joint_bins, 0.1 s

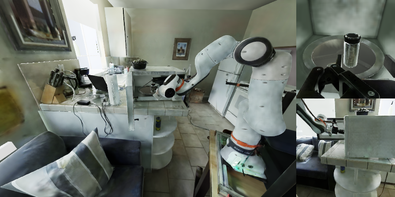R joints 7 9 -12 -124 -115 131 -44, 673 -190 473, 64 -75 -19, -75 -66 3, 77. Camera 269 670 775, 46 -79 -41, -86 -51 1

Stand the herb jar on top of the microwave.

128 128 128 128 128 128 128 231
